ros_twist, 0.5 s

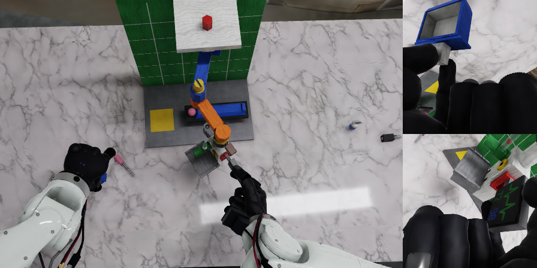R 353 -100 194, 94 35 5, -5 0 100, 41, tips -23 -128 201, -10 -177 195, -30 -137 94, -13 -136 82, 2 -128 80. L 379 222 109, -14 -8 -99, 99 2 -14, 10, tips -24 157 180, -16 163 175, -29 139 86, -18 136 76, 1 130 70. Camera 165 -24 1124, 29 0 -96, -2 -100 0

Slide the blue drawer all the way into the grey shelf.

right_twist: {linear: {x: 0.000, y: 0.000, z: 0.000}, angular: {x: 0.00, y: 0.00, z: 0.00}}
right_gripper: {position: 0.000}
right_thumb: {thumb_x: 0.000, thumb_y: 0.000, thumb_z: 0.000}
right_index: {index_x: 0.000, index_y: 0.000, index_z: 0.000}
right_middle: {middle_x: 0.000, middle_y: 0.000, middle_z: 0.000}
right_ring: {ring_x: 0.000, ring_y: 0.000, ring_z: 0.000}
right_little: {little_x: 0.000, little_y: 0.000, little_z: 0.000}
left_twist: {linear: {x: -0.005, y: -0.023, z: 0.015}, angular: {x: -0.71, y: 0.06, z: 0.02}}
left_gripper: {position: 0.000}
left_thumb: {thumb_x: 0.000, thumb_y: 0.000, thumb_z: 0.000}
left_index: {index_x: 0.000, index_y: 0.000, index_z: 0.000}
left_middle: {middle_x: 0.000, middle_y: 0.000, middle_z: 0.000}
left_ring: {ring_x: 0.000, ring_y: 0.000, ring_z: 0.000}
left_little: {little_x: 0.000, little_y: 0.000, little_z: 0.000}
